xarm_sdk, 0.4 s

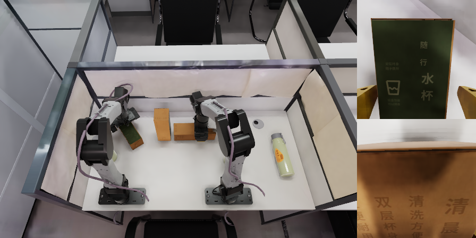R 305 -123 36, 0 1 -100, -100 0 0, 66. L 349 258 56, 21 14 -97, 58 -81 1, 93. Camera -190 -33 992, 51 2 -86, 0 -100 -2
right.set_servo_cartesian([305.0, -123.1, 35.9, 179.7, 0.4, -90.0])
right.set_gripper_position(595)
left.set_servo_cartesian([348.7, 258.2, 56.3, 179.5, -14.9, 35.7])
left.set_gripper_position(840)

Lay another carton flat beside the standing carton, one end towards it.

right.set_servo_cartesian([304.7, -123.9, 31.9, 179.6, 0.4, -90.1])
right.set_gripper_position(558)
left.set_servo_cartesian([348.3, 261.2, 38.8, 180.0, -14.2, 35.1])
left.set_gripper_position(847)
